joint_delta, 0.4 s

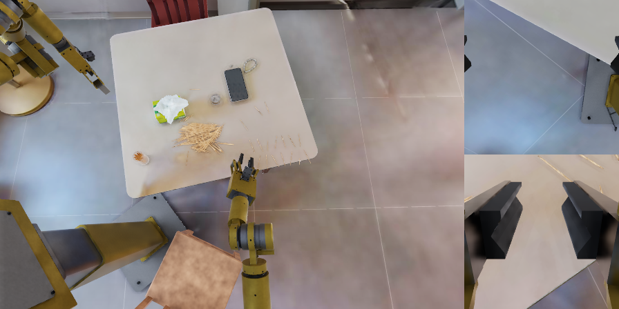R joints -38 60 35 -82 43 54 31, 612 -91 67, 54 47 -70, 51 -84 -18, 29. L joints 34 50 -63 -114 -76 135 -70, 353 480 134, 1 -2 -100, 2 -100 2, 90. Camera 431 -220 952, 17 19 -97, 78 -63 1

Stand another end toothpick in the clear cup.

R472460476577551349300502 L499498499502500501503500
